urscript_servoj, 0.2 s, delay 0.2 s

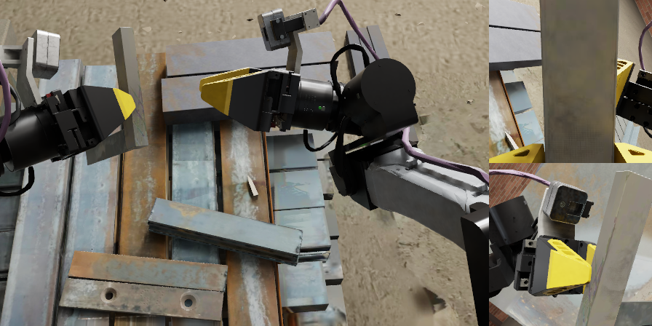R joints 23 121 75 69 -64 70, 408 52 277, 3 98 18, 67 11 -73, 94. L joints 1 83 58 -3 49 -33, 399 158 254, 59 -75 -30, -31 -56 77, 32. Camera 48 9 735, 50 1 -86, 1 -100 0
servoj([0.3938, 2.1085, 1.3174, 1.2056, -1.1116, 1.2170]) # right
rq_move(1) # right
servoj([0.0099, 1.4485, 1.0201, -0.0466, 0.8527, -0.5726]) # left
rq_move(170) # left

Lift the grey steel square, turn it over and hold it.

servoj([0.3890, 2.2277, 1.4896, 1.2639, -1.1585, 1.4029]) # right
servoj([0.0222, 1.5523, 0.9357, 0.7448, 1.1479, -1.0144]) # left
rq_move(255) # left
